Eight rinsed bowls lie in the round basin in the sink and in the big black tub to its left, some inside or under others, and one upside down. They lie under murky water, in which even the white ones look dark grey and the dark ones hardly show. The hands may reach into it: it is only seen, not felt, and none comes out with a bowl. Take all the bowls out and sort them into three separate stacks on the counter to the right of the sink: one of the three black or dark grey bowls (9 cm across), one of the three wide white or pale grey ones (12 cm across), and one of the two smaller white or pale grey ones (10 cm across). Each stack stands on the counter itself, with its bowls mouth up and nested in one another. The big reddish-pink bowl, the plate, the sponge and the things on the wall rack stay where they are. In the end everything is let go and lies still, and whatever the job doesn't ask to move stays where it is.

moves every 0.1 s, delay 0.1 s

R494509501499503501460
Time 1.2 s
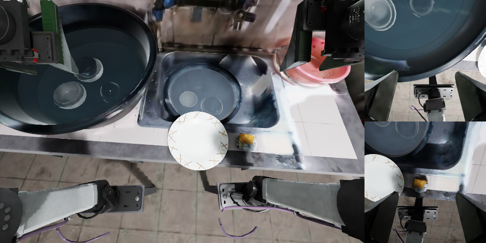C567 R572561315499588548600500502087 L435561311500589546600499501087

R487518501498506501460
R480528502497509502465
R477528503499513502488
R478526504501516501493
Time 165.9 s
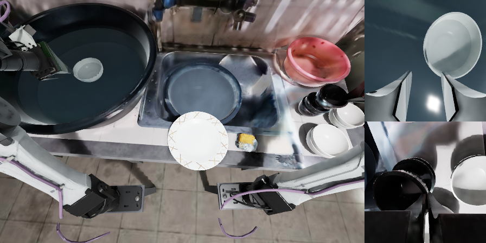C567 R643603321500585552592521466003 L390613355514574566593468516045

L496501503
L496501502
L496502502
L496502502
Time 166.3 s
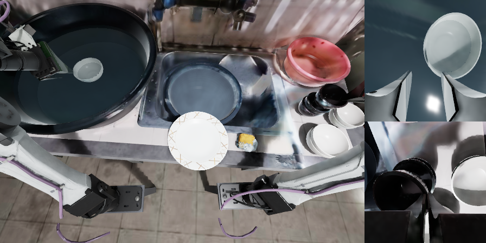C567 R643603321500585552592521466003 L390613356513573567593468517045

L497502502
L497502501
L497502501
L497502501
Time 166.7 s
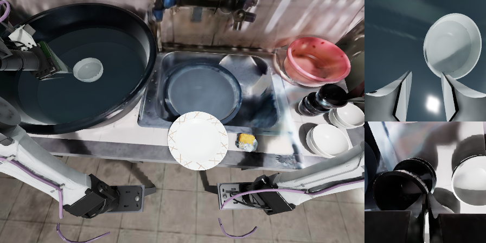C567 R643603321500585552591522465003 L390613356513573567593468517045

L497502501
L497502501
L497502501
L498502500
L498501500
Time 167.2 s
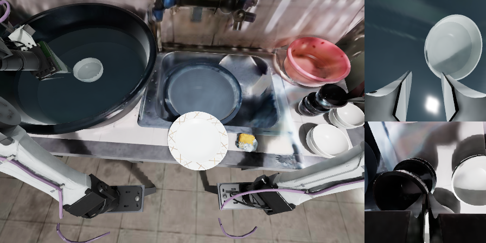C567 R643603321500585552591522465003 L390614356513573567593468518045

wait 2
R500503500497500501498
R501506501495500502498
R501510502494500503498
R501511502493500503498
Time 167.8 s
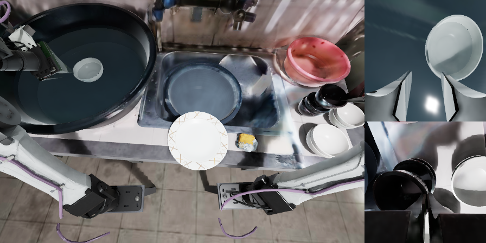C567 R644603321499586552591522465003 L390614356512574567593468518045

R500510500493500502498
R500508500493500501498
R500505500494500500498
R500506501495500500498
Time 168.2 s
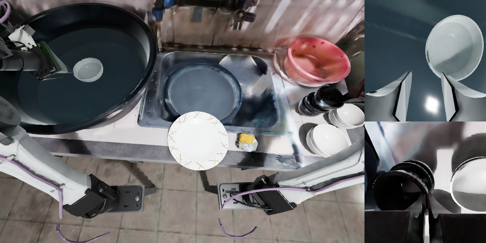C567 R644607322496587549590524464003 L390614356512574567593468519045

R500507501496500500498
R500506502496500499498
R500505501497499499498
R500504501497499499498
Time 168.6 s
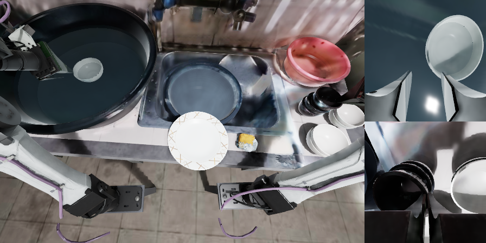C567 R644608322495587548590525464003 L390614356512574567593468519045

R499504500496499499498
R499504500496499499498
R499504500496499499498
R499504500496499499498
R500504500496499499498
R500503501497500499498
hold
R502498499
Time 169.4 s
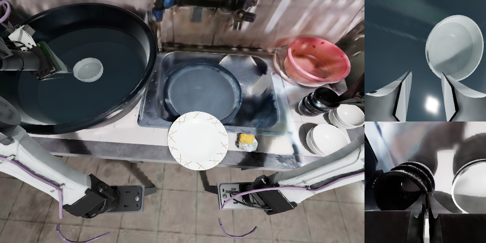C567 R644609323495588547590524464003 L390614356512574567593468519045

R502498499
R502498499
R502498499
R501498500
R502498500
R501498500
R501497500
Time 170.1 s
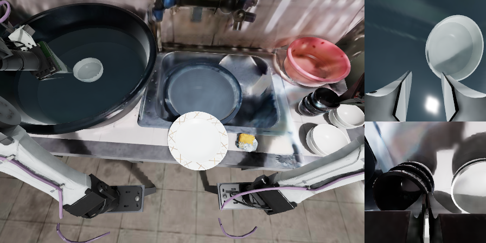C567 R644610322495589546590524464003 L390614356512574567593468519045

R501497500
R501497500
R501497500
R501497500
R500498500
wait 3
R501504500 L500506507500499501500
R501508501501500499498 L499512514500499502500
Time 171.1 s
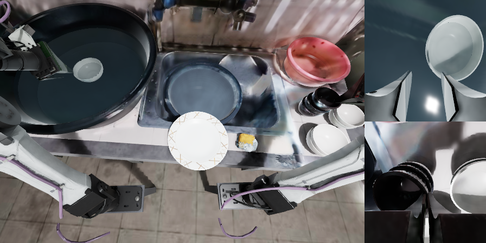C567 R644609322496589546590523463003 L389614356512574567593468519045

R502512501 L501520521
R500516500 L505524526501500502500
R502511501 L506520523
R503507502 L504514518
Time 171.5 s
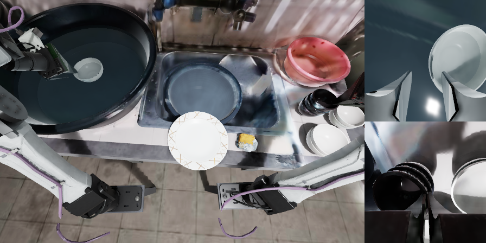C567 R644612322495589545590524463003 L390621361511574566593469519045

R503504502501499498524 L501504512
R502504501501499499524 L499498508
R502504501501499499518 L500497505
R502504501 L501498503
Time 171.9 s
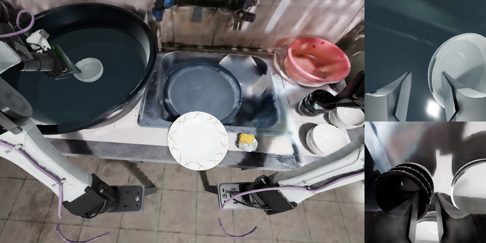C567 R644612322496589545590523463025 L390623365510573567593470519045

R502504501 L502500502
R502504501 L502500502
R502504501 L502500502500500500460
R502504501 L502500502500500500460
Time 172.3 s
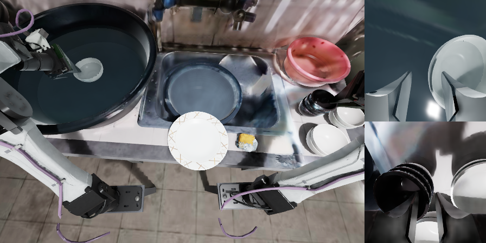C567 R644612322496589546590523463025 L390623365510573568593470519037

R501504501 L502500502500500500472
R501504501 L503501501499500500495
R501504501 L503502501499500500495
R501504501 L503501501499500500495
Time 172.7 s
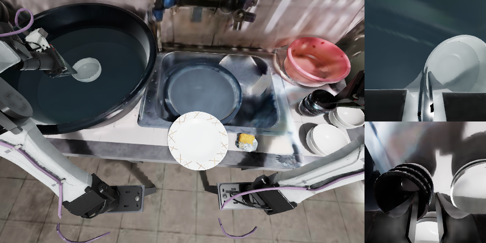C567 R644612322496589546590523463025 L390622365509573568593470520005

R500498499 L503501500
R499492496500500500500 L503502500
R498477492 L503502500
R498463489 L503502500
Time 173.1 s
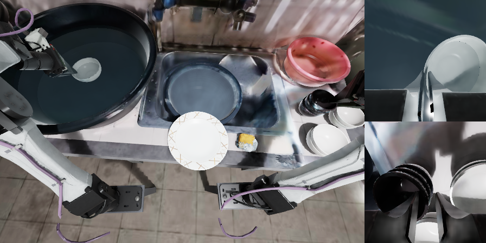C567 R644612322496589546590523463025 L390622365509573568593470520005

R489454488 L504491499500501499495
R478455486500500501500 L506480498500502499495
R464465485499500503516 L509467494
R457468488499501502516 L512456489
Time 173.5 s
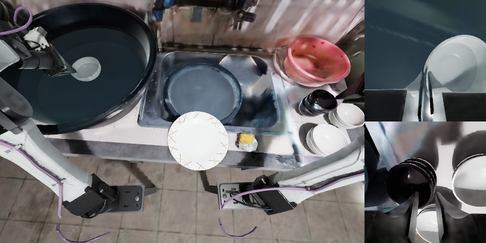C567 R643604321496589546590523463029 L389621366509573568593470520005

R456475491499501502510 L515453486
R457481493 L522448477502502500495
R461485493 L527444471504502501495
R462487493499503500500 L532445465505503501495
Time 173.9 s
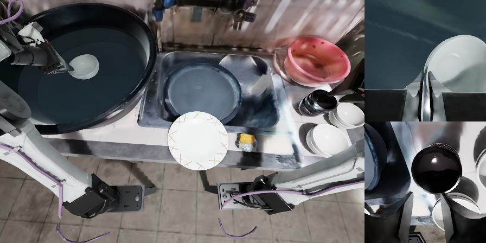C567 R630599320493589545590525464041 L391614363510574567593469520005

R476486496501503499500 L527460473503503500495
R478484498502503498500 L529470472502503499495
R477485498502504498500 L532476468502503499495
R469486497501504498500 L538474460502503499495
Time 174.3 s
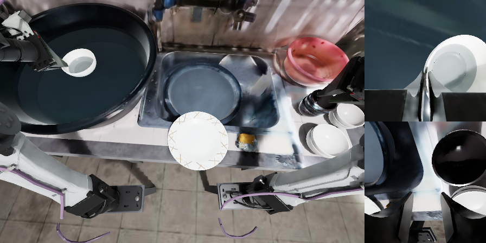C567 R620597319491590543589527463041 L397604355509572569594471519005

R475486498502503497500 L529470472504503500495
R477485499502503497500 L529465475506503501495
R477487498502504498500 L532469473505503500495
R471488497502504498500 L539473466503503499496
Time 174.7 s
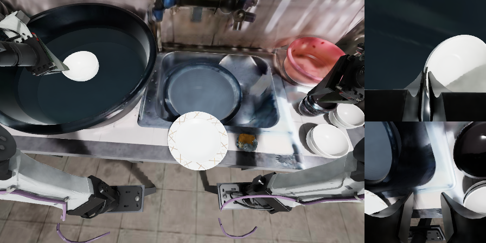C567 R611596318491590543589527462041 L403598347509571570594471517005

R477488498502503498500 L532475474503503499496
R478486498502503497500 L534475475503503498495
R477487498502504498500 L538479474502502498495
R469489497501503499500 L546481468501502497495
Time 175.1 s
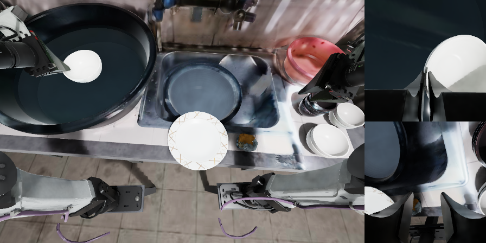C567 R602594318491590542588527461041 L411592341509568573595472514005

R477489497502503498500 L537482474501502498496
R478488498502504498500 L536481476
R477489497502505498500 L537485478500501498496
R470489497502504498500 L545486475499501497496
